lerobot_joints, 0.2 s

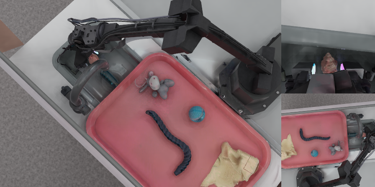R joints -55 48 -15 -1 56 27, 248 -348 18, 1 0 -100, -99 -15 -1, 42. Camera 346 -40 909, -14 -15 -98, -73 69 0
{"j1.pos": -54.7, "j2.pos": 47.6, "j3.pos": -14.6, "j4.pos": -0.8, "j5.pos": 56.2, "j6.pos": 27.3, "grip.pos": 95}

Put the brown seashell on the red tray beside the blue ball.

{"j1.pos": -54.7, "j2.pos": 47.6, "j3.pos": -14.6, "j4.pos": -0.8, "j5.pos": 56.2, "j6.pos": 27.3, "grip.pos": 66}
